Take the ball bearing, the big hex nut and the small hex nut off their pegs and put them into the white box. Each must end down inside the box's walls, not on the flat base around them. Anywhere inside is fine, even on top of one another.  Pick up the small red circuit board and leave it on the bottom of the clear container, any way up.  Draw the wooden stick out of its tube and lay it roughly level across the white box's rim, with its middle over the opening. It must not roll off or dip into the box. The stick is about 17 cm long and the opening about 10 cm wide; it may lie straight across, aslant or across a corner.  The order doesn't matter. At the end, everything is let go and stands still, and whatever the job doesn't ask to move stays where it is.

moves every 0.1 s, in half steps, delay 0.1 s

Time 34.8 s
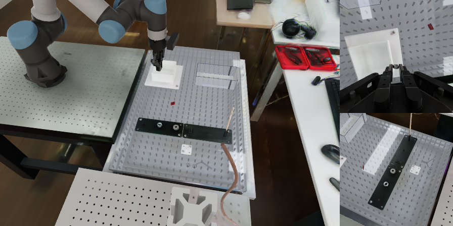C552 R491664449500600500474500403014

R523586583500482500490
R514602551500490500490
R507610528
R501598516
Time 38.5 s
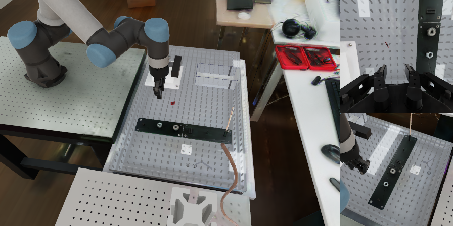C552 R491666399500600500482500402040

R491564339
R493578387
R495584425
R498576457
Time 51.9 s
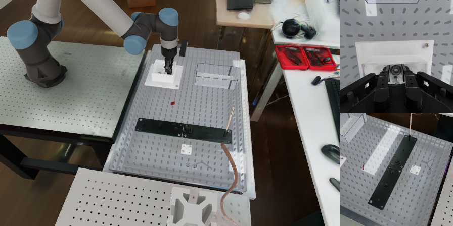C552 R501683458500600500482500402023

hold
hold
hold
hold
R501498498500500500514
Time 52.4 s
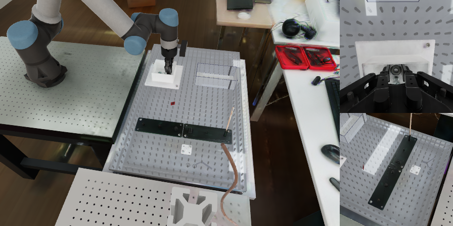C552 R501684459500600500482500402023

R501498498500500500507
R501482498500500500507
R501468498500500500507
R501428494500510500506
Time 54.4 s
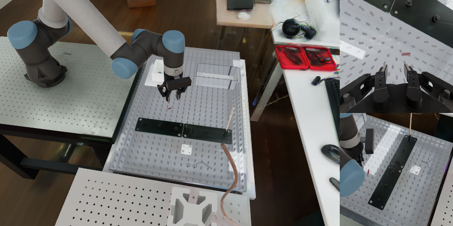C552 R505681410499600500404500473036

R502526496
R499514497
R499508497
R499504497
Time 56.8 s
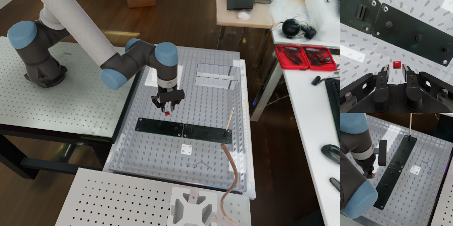C552 R499684397500600500403500477030

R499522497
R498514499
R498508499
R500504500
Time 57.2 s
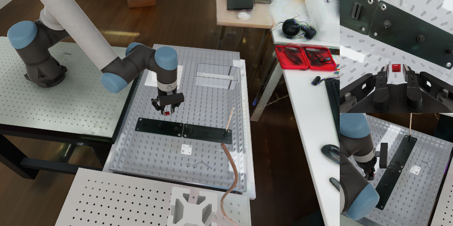C552 R498686397500600500403500477030

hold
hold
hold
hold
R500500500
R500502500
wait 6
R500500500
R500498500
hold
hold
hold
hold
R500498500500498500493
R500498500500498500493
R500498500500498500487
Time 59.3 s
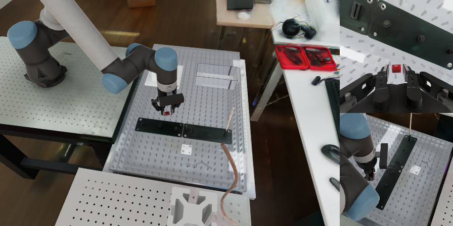C552 R498687397500600500403500477030

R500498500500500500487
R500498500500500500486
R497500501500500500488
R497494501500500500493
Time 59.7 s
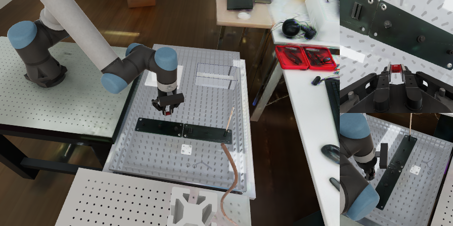C552 R498686397500600500403500477018

R497494501500500500494
R497494501500500500494
R497494501500500500494
R500494500
R500494500
R501494498
R501496498
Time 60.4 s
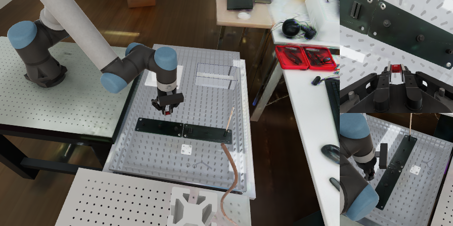C552 R498686397500600500403500477018

hold
hold
hold
hold
R500488500500500500482
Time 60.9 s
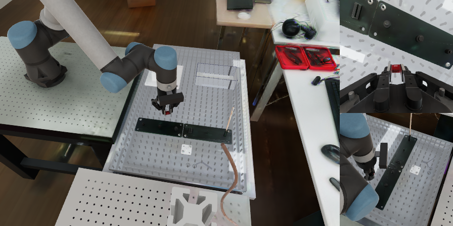C552 R498686397500600500403500477018

R500476500
R502446501
R504418502
R520388518
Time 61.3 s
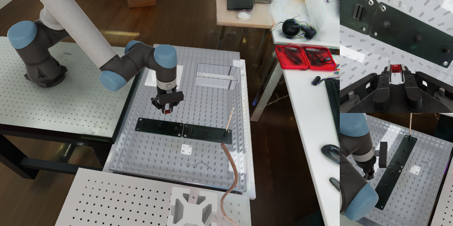C552 R498682397500600500403500477018

R538366533
R571378566
R597394594
R623428619
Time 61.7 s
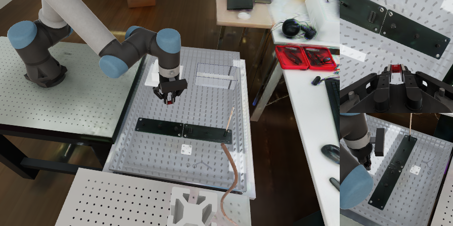C552 R503668402500600500403500477018

R640454636
R650476647
R654490653
R656498657
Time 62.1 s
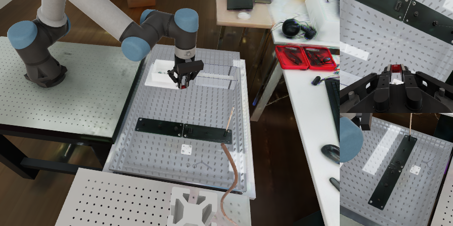C552 R520661417500600500403500477018

R655504659
R653508655
R648512651
R625532629
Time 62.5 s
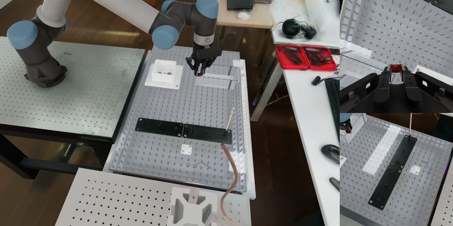C552 R538661436500600500403500477018

R604552608
R572578578
R548598553
R528610531
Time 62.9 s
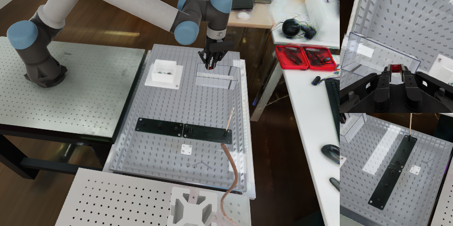C552 R550667447500600500403500477018

R516616518
R508600511
R504584506
R500562504
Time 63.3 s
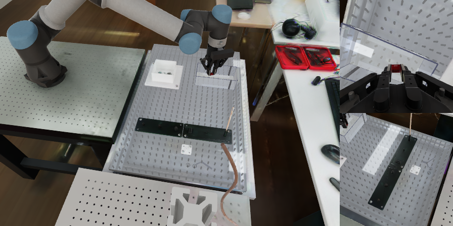C552 R552678449501600500403501477018

R498542504
R497528505
R497520505
R496516505
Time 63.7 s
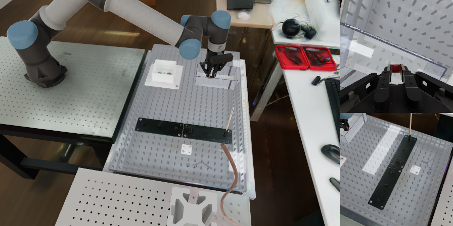C552 R552682449501600500403501477018

R496514505
R496510503
R499506502
hold
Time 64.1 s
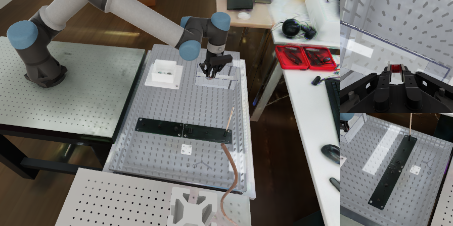C552 R552684450500600500403500477018

hold
R501496498
R501494498
R501494498
R501494498
R503494499
R503494499
R503494499
R503496499
R503496499
R501496498
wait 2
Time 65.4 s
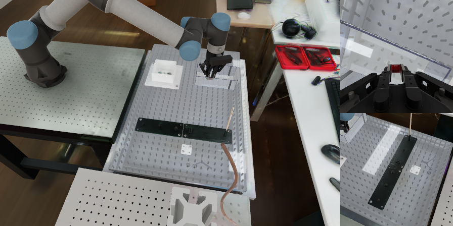C552 R552684450500600500403500477018

hold
R500500500500500500514
R500502500500500500507
R500486500500500500507
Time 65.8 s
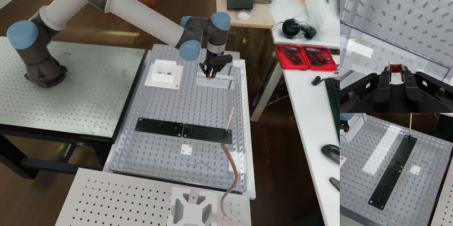C552 R552683450500600500403500477018

R500472500500500500507
R499428497496496498500
R499388493492492494500
R495362464484484488515
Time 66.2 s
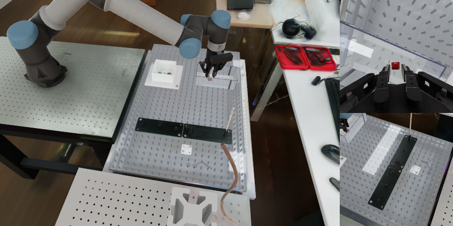C552 R552678449501600499403500476025

R492348437475476482515
R483372390464466474515
R476400348455458468515
R472432315449452463505
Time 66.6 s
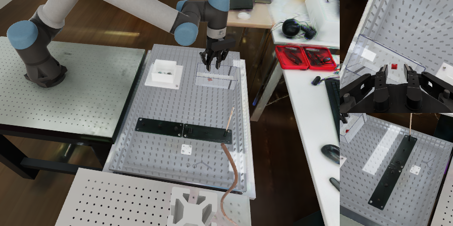C552 R551661440510599489406506465040

R468456295442446458500
R465472283439444456500
R463480277435442454500
R461484276435442454500
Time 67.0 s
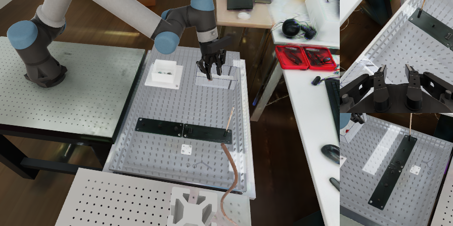C552 R548656415532590471418511443040

R461484276435442454500
R475496285440446459500
R488508294444450463500
R518534325454458470500
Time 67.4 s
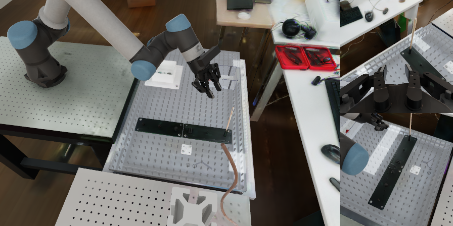C552 R545654388557572460436508423040

R543556350461466475500
R559568388473474483500
R568572415482482487500
R560564442490490493500
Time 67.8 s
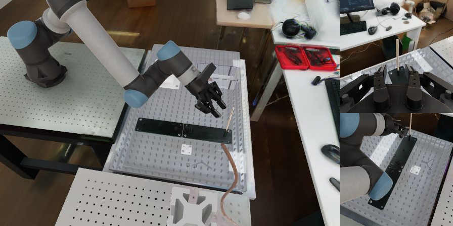C552 R551659371569560459448501415040

R552556460495494496500
R535542477
R521530488
R511522494
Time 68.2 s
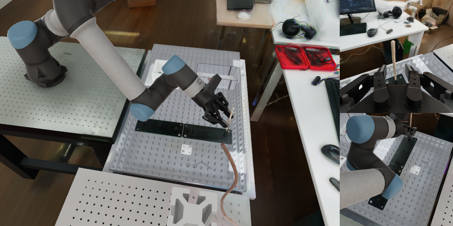C552 R556664366571557459450500414040

R505516498
R503514499
R502514501
R499512502
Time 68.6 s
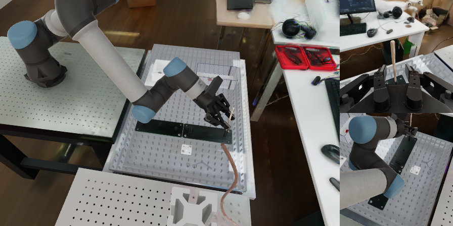C552 R557664366571557459450500413040

R499510502
R499506502
hold
hold
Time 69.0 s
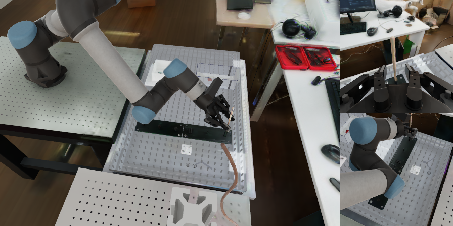C552 R557666366571557459450500413040

hold
hold
R501498503500500500478
R503498504500500500478
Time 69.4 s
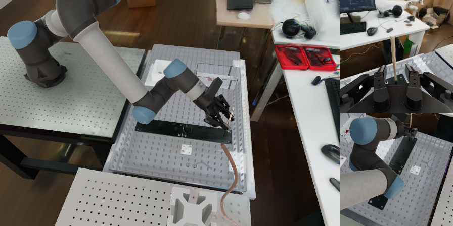C552 R557666366571557459450500413040

R503498504500500500475
R501498503500500500475
R501498503498500499470
R502498501498500499482
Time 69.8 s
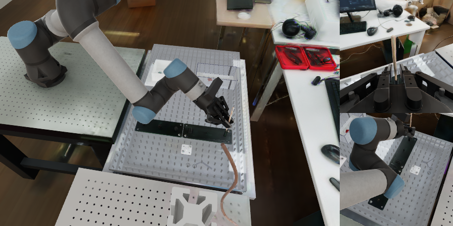C552 R557666366571558459450500413016

R502486501498500499484
R502474501500500500485
R500448500500500500494
R500420500500500500495
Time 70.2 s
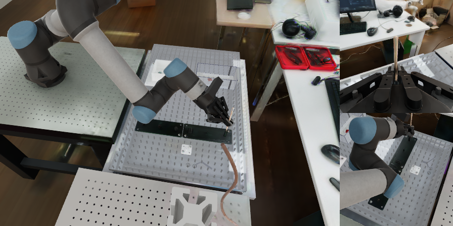C552 R557665366571557459450500413005

R497396505502498505495
R493380510502498510495
R477394536507496519495
R460412563510494527495
